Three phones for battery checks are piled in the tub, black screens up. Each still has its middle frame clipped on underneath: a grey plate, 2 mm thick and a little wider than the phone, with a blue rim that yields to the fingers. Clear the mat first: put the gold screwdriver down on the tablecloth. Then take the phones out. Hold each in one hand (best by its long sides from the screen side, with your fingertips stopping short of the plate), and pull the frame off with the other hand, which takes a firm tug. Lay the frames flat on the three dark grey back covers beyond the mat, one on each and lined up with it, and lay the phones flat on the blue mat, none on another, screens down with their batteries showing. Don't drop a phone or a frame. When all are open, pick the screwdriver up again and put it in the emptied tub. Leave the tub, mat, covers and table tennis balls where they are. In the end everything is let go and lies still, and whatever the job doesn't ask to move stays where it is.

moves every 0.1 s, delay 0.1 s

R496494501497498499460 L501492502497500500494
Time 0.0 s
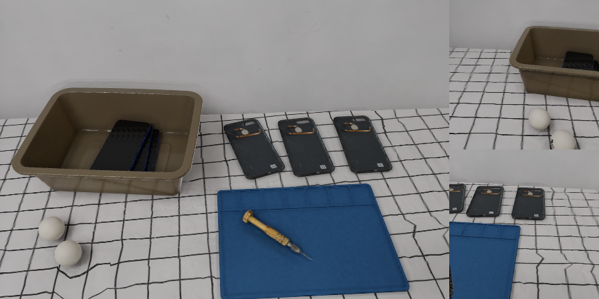C547 R574599295488529595599497513100 L424593291486523596599498515100

R493489502493496498460 L502484505494501500494
R482475511484490495461 L505465517487502499500
R473466519477485493480 L507452529481502498500
R462466533473481490493 L512449547477504497500
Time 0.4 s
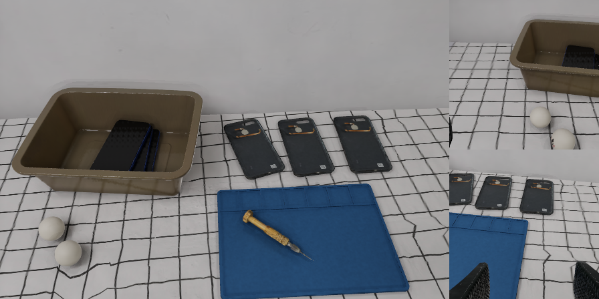C547 R570594296483540590598495521049 L424587294486533593599501514094

R454472543471479488500 L514455559475505497500
R449488548472480486500 L517471569475505498500
R446500549473481486500 L520483574475506498500
R445515546476481486500 L522500576476506498500
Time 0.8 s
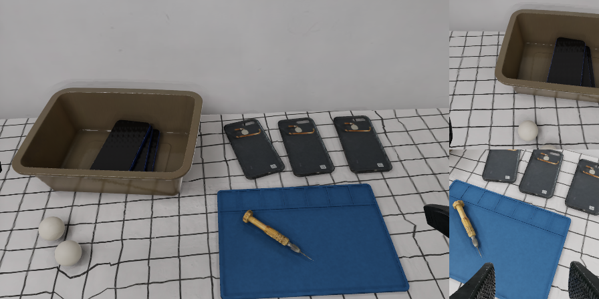C547 R554585310471568567589494545045 L427572315491558581600501510094

R444524542477481487500 L523510576477506498500
R443534536479482487500 L526524573478506499500
R442539530480483488500 L527531569479506499500
R446543523483485489500 L527538562481506499500
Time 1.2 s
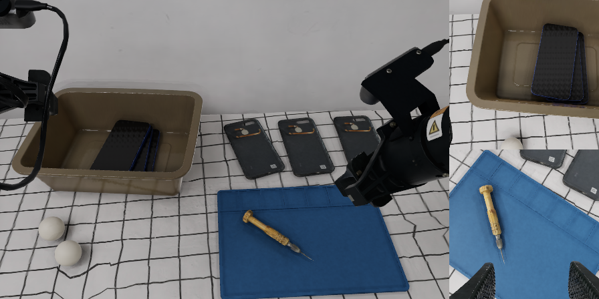C547 R532595326473589537575496566045 L434579344497580559600502503094

R451545517484486490500 L526543555482506498500
R462539510487488492500 L523539541485505498500
R471533506490491493500 L520533530489504499500
R480525502493493495500 L517524520492503499500
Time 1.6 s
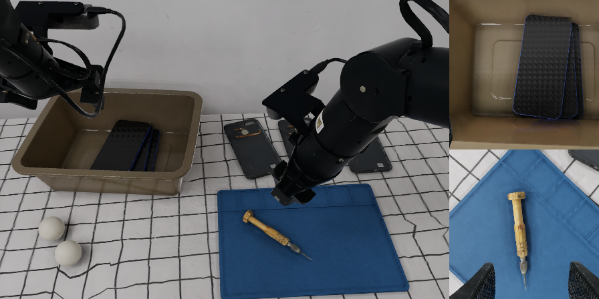C547 R519607331478595521566499575045 L439592359500589545600501498094

R484520501495495496500 L514517515494503499500
R491512500496496497500 L511509508497502499500
R496506500498498498500 L508503503
R499502499 L507499501
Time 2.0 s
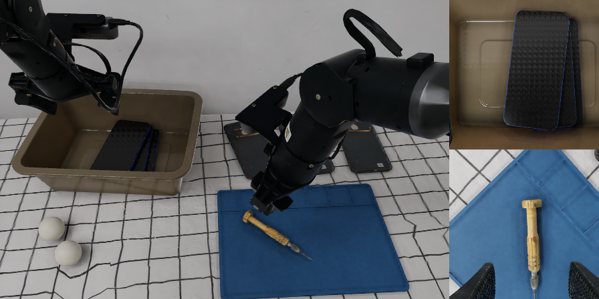C547 R514613331481597515563500578045 L441598364501592539600501497094

L507498501
R499502499 L506498501
L506498500
L505498500
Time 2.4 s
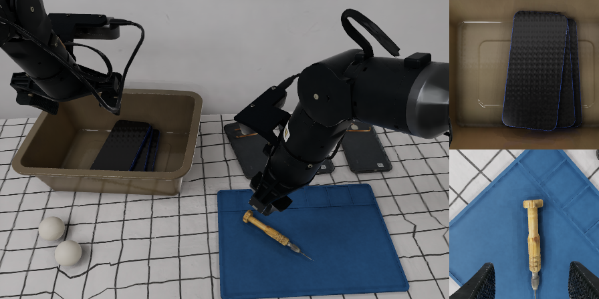C547 R514613331481597515562500578045 L442598364501592539600500496094

L504499500
L502499500
hold
hold
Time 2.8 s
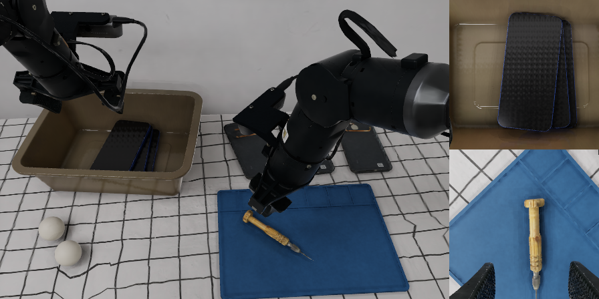C547 R514614331481597514562501578045 L443598364502592539600500496094

hold
R500506501
R501512501
R501527503500499500500
R501541505
R501550505
R501551505501499501500
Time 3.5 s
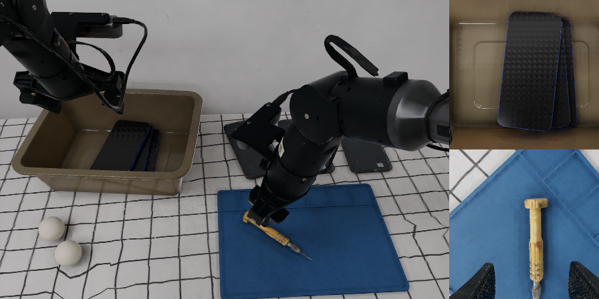C547 R514625331482598513561501580045 L443598364502592539600500496094

R502542505
R502533505
R502523504
R501516503
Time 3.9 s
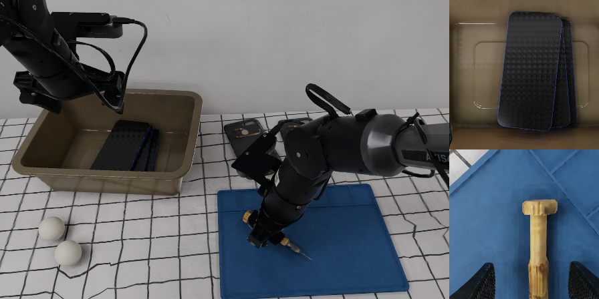C547 R514637332482597513560501580045 L443598364502592539600500496094

R502509503
R502505502
R502503502
R502503501
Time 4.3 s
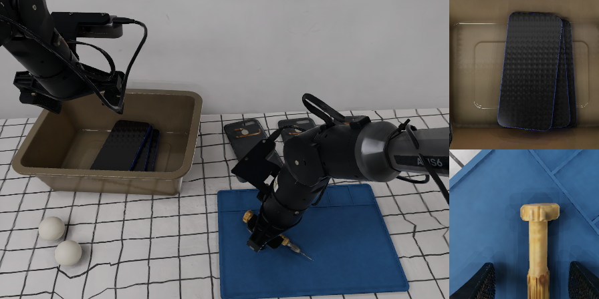C547 R513638332481597513560501580045 L443598364502592539600500496094

R503503501
R503502501
R502502501
hold
hold
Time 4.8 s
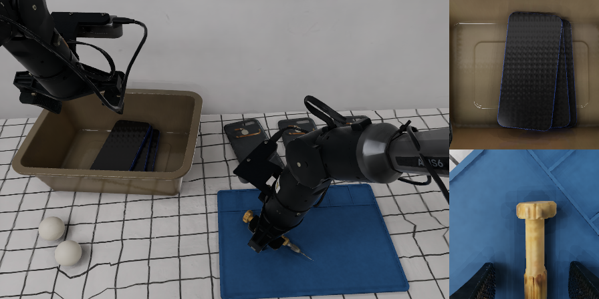C547 R514639332481597514560500580045 L443598364502592539600500496094

hold
hold
R500500500500500500460
R500500500500500500460
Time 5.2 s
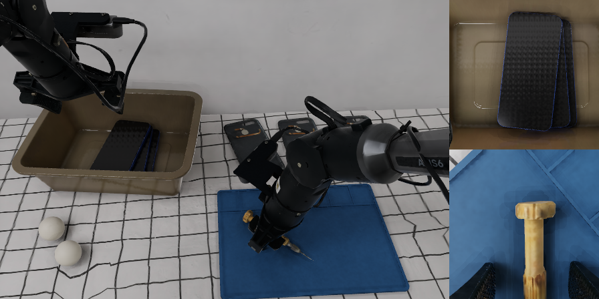C547 R514639332481597514560500580029 L443598364502592539600500496094

R500500500500500500471
R500500500500500500488
R500500500500500500487
R500499500500500500487
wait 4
R500492500
R500484500
R490467498500506500490
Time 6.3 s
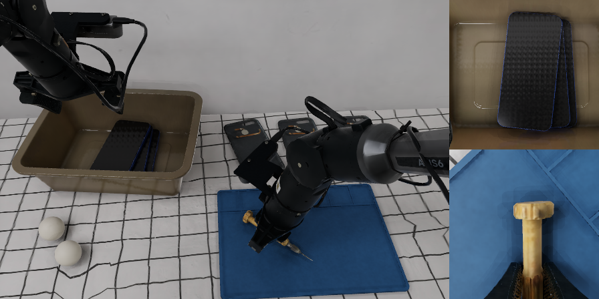C547 R514639332481597513560501580013 L443598364502592539600500496094

R480450496500512500490
R459457492501526501490
R444472486501536500490
R438488483501542500490
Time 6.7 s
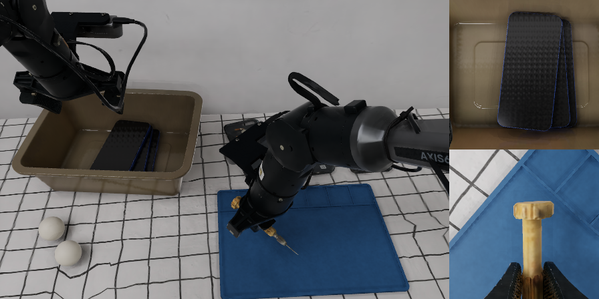C547 R503627330484597518577501564013 L443598364502592539600500496094

R439498483500543499490
R454512486500536498490
R466521490500529498490
R483528494500517498490
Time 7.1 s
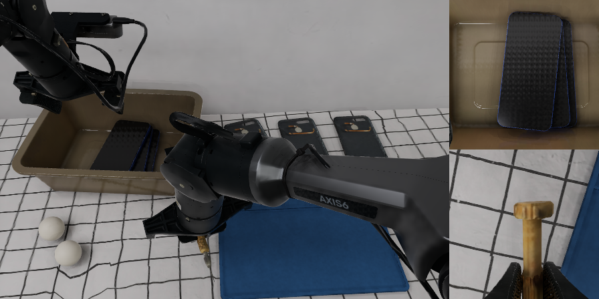C547 R484630323493597523596501528013 L443598364502592539600500496094

R495530500501509498490
R500523502501503499490
R499517503
R499509502
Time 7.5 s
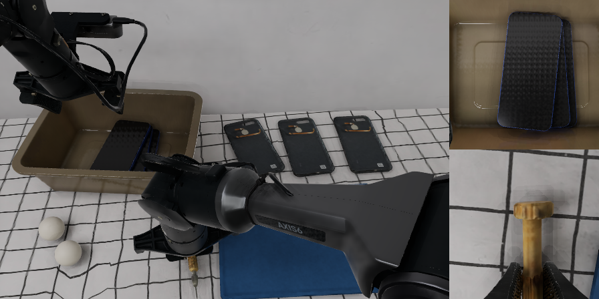C547 R483639323496597522598499521013 L443598364502592539600500496094

R500504502
R500501502
R500500502
R501500502
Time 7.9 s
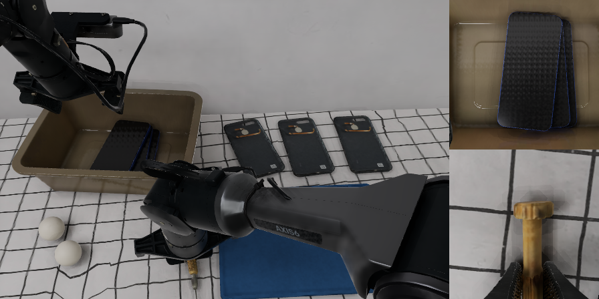C547 R483640323495597522598500521013 L443598364502592539600500496094

R500500502
hold
hold
hold
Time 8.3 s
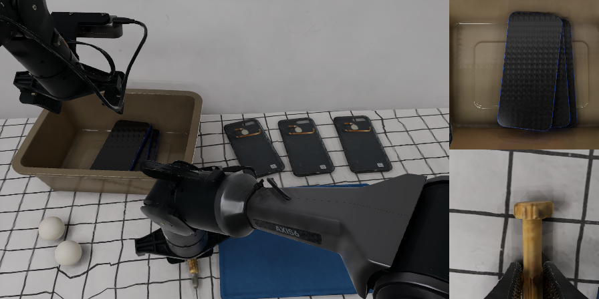C547 R483640323496597523598499521013 L443598364502592539600500496094

hold
hold
R500499500500500500532 L500506502499501500500
R500499500500500500532 L501512504498501500500
R500492499500500500524 L502528510495503500500
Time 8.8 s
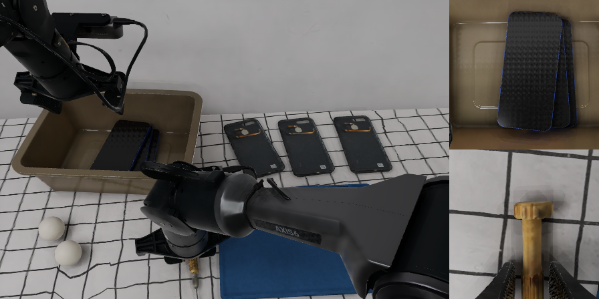C547 R483640323496597523598499520040 L443599364502592538600500495094

R500485498500500500505 L503541515493505500500
R503465494500502502500 L504552519492507501500
R505444491499504505500 L504557520491507501500
R515435487495511514500 L503551518493506501500
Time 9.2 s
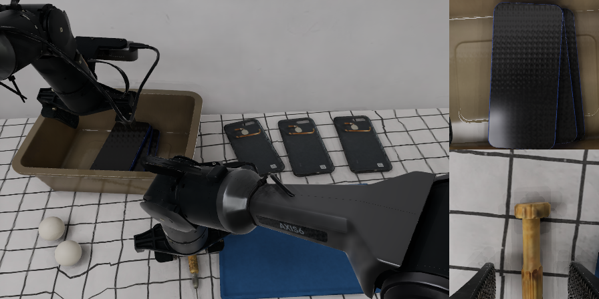C547 R483635323495597524598501520045 L444613369504595530599499489094

R524437484491516521500 L503544515494505500500
R527451486490517522500 L501533509496503500500
R522461491492515521500 L501525505
R514473494494511516500 L499517502
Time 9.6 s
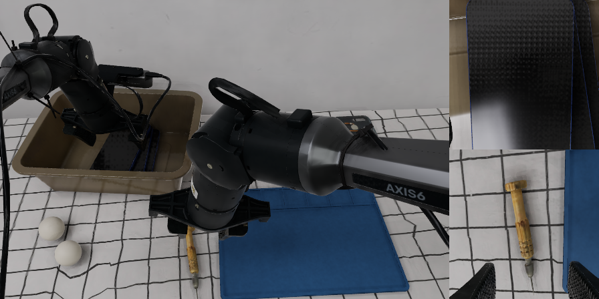C547 R491614319477596518597523501045 L445630373505597522599499484094

R508481495496507511500 L499512503
R504489496498503506500 L499507502
R501493497499501503500 L499506500
R500495498 L499504499
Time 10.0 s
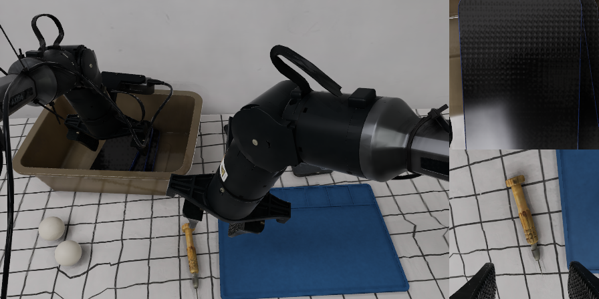C547 R493611318471594516595531494045 L445632374505597523599499484094

R500496499 L499503499
R500496499 L499503499
R500496499 L499503499
R501496499 L499502500
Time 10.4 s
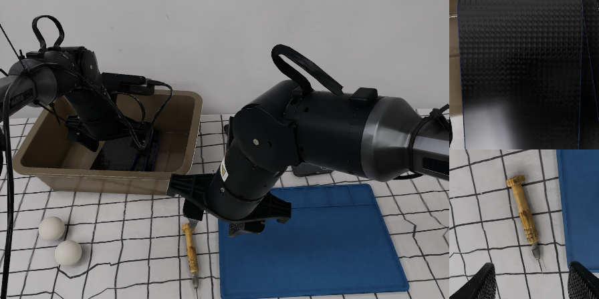C547 R493610318470594516595531494045 L445632374505597523599499484094

R501498499
hold
hold
hold
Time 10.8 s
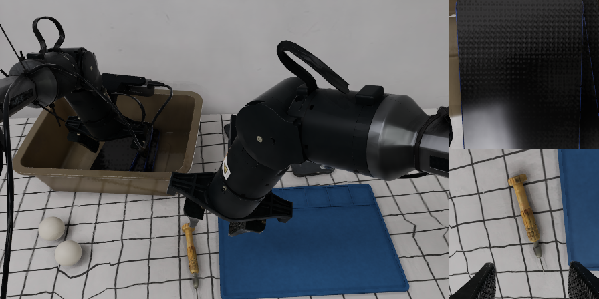C547 R493610317469594516595532494045 L446632374505597523599499484094

R503495499499502503540 L498500499500500500460
R506490498498504506540 L497500499499500500460
R513477496496509514533 L497500500499500500460
R519467494494514520514 L498499500500500500460
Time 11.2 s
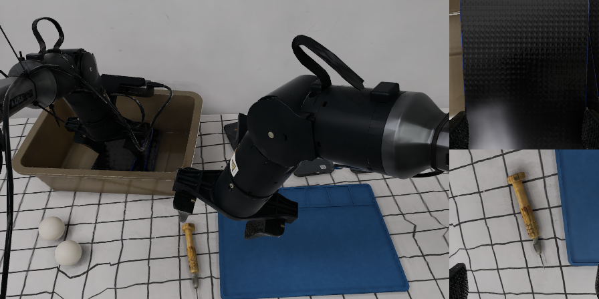C547 R495608317466593516593536490084 L445633373505597523599499484069

R525456492492518526505 L498490501500500500460
R528449491490521530500 L498481501500500500460
R529446490489522532500 L498457500502500500490
R529446490489522533500 L499434501505500499490
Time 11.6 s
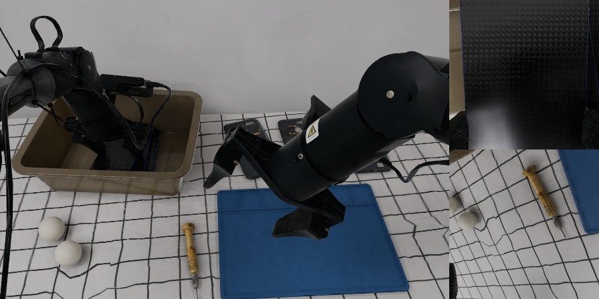C547 R506591314441579517570561463094 L445631372505598520599498484069

R530446489489522533500 L508417495508498495490
R530446487488521532500 L516410488509497490490
R528450486489519530500 L537430472502494480490
R525454486489517528500 L555453459495492472490
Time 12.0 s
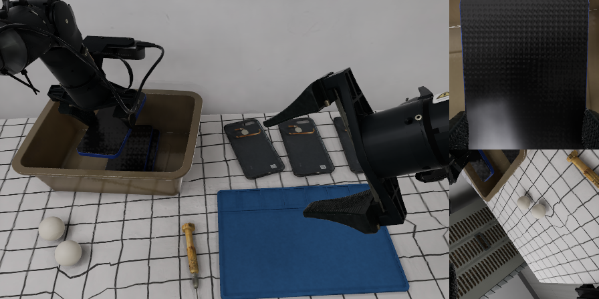C547 R516574313424558529536574443094 L448609371511596527599493485069

R519463488490513524500 L566471449488490467490
R515470489491510520500 L571478445484490464490
R510479491493506514500 L572472443482489463490
R506485492494504510500 L570465443481488463490
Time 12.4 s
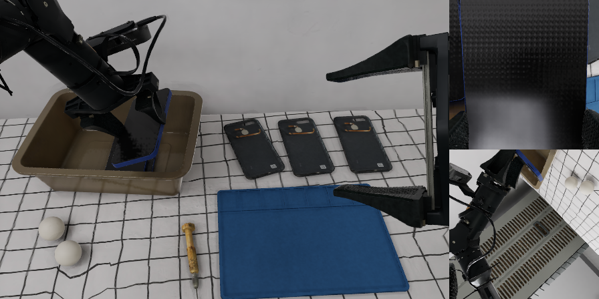C547 R524561310417539540503574433094 L470601353545587517588453503069

R502492494496501506500 L566458444480487462490
R499497495497500504500 L563454443478486461490
R497499496497499502500 L556450446476485461490
R497500496497498502500 L550447449475485462490
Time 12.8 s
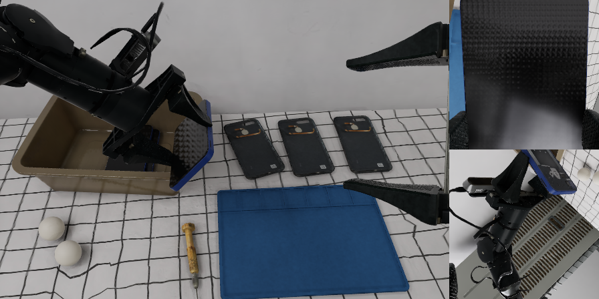C547 R525559310417537541498573432094 L490589335575565510559426533069

R497500497498498501500 L540447455475485463490
R497500497 L532447460476485465490
R498500497 L523454469479487470490
R498500498 L516460476482490474490
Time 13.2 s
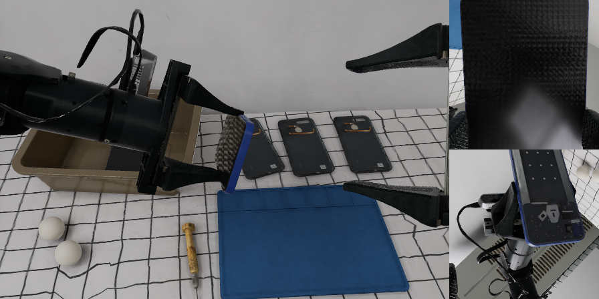C547 R525559309416537540499573431094 L500578324591539512525424559069

L510469484488493481490
L507475488492495486490
L505481491496498491490
L504485493499500494490
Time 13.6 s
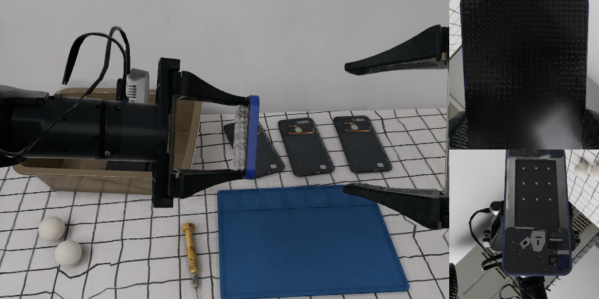C547 R525559309416537539499572431094 L503571319595523518503431572069

L504487494500502496490
L504488494501502497490
L504488494501502497490
L504488494502502497490
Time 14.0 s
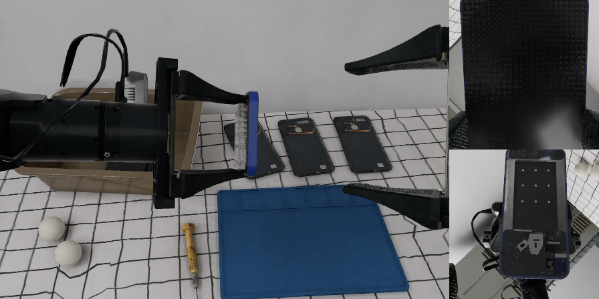C547 R525559309416537539499572431094 L503570319596523519502431573069

L504490495501502498490
L503493496
L502495498
L501496499
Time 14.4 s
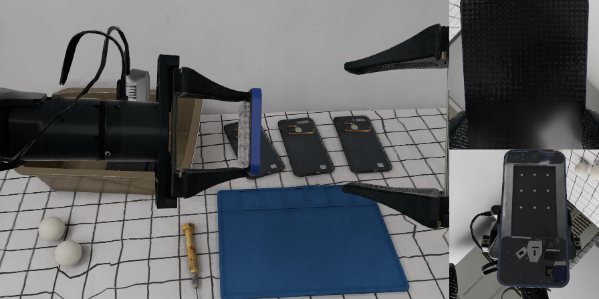C547 R525559309416537539499572431094 L504569318596521518502431572069

L500497500
hold
hold
hold
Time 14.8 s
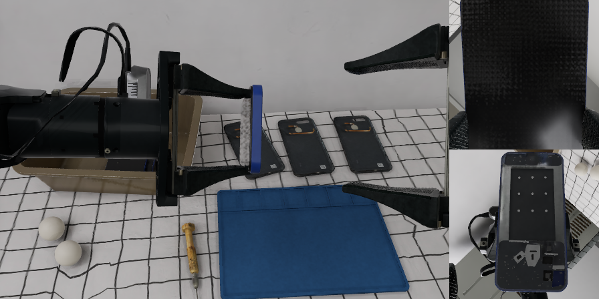C547 R525559309416537539499572431094 L504568318596520517502431572069

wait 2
R493503503499499502500
R487506505499498504500
R473511511499495507500
R463517516499494510500
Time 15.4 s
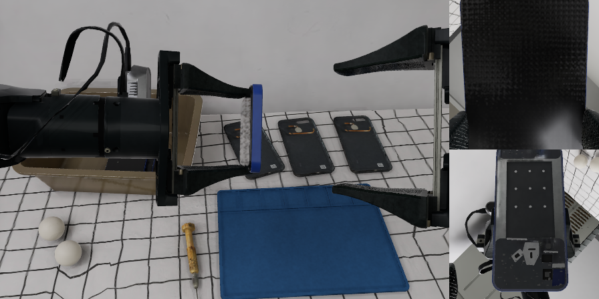C547 R521559309413534536499571429094 L504568318596520517502431572069

R461517515499496508500
R465513512500498505500
R475507507
R482503505
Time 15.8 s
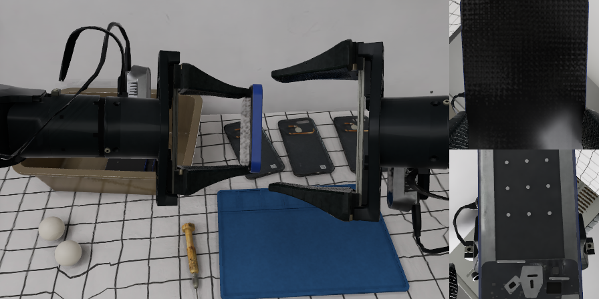C547 R508564313408527530497569427094 L504568318596520517502431572069

R491499504
R497499503
R500500503
R501501503
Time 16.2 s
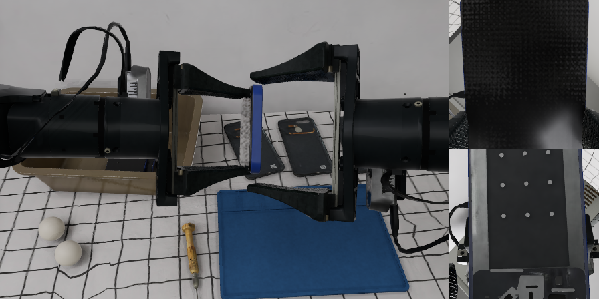C547 R505564313408526529496569427094 L504568318596520517502431572069

R501501503
R501501503
R501501502
hold
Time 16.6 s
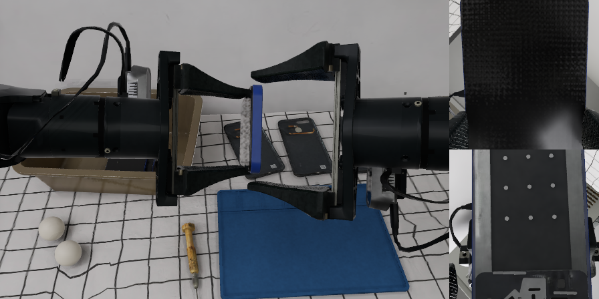C547 R505564314409527530496569428094 L504568318596520517502431572069

hold
hold
hold
R500500499500500500460
